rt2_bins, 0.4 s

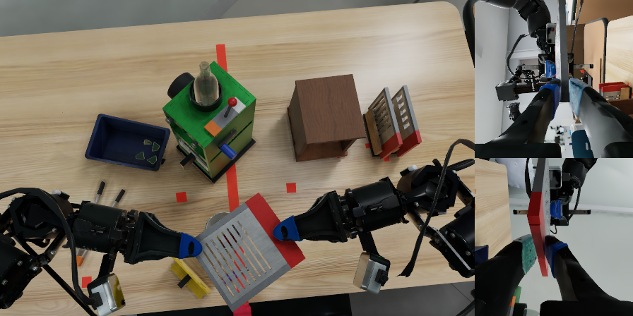R 190 -58 282, -18 98 -3, -8 1 100, 6. L 183 47 281, -30 -95 -3, 8 1 -100, 7. Camera 149 0 813, 26 -3 -96, -10 -99 0

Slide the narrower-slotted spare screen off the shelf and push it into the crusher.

0 128 128 128 128 127 127 255 128 128 129 128 128 128 175
